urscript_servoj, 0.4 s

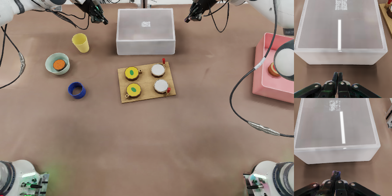R joints 13 54 2 -63 30 122 -89, 754 -219 127, 1 48 -88, 100 -1 1, 0. L joints 6 62 -40 -62 7 125 73, 745 210 120, 1 -49 -87, -100 -1 0, 0. Camera 19 -15 867, 37 1 -93, 0 -100 0
servoj([0.2253, 0.9358, 0.0430, -1.0993, 0.5271, 2.1360, -1.5506]) # right
rq_move(255) # right
servoj([0.1068, 1.0844, -0.6938, -1.0877, 0.1303, 2.1849, 1.2704]) # left
rq_move(255) # left

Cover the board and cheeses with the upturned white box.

servoj([0.2177, 0.9376, 0.0636, -1.1153, 0.5451, 2.1460, -1.5837]) # right
servoj([0.1058, 1.0882, -0.6972, -1.0820, 0.1305, 2.1827, 1.2712]) # left
